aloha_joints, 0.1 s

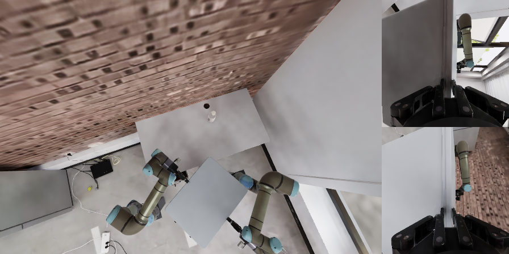R joints 224 -100 90 -31 -161 231, -130 -170 1054, 85 49 -21, 18 10 98, 21. L joints 39 -83 75 -46 -164 218, 209 24 1051, -85 -49 -21, -18 -11 98, 21. Camera 303 -39 2309, 22 -8 -97, -33 -94 0
[0.687, -1.443, 1.315, -0.811, -2.870, 3.805, 0.24, 3.918, -1.752, 1.575, -0.546, -2.812, 4.034, 0.24]

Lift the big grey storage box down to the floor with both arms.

[0.632, -1.504, 1.422, -0.969, -2.892, 3.689, 0.13, 3.970, -1.651, 1.488, -0.449, -2.757, 4.153, 0.12]
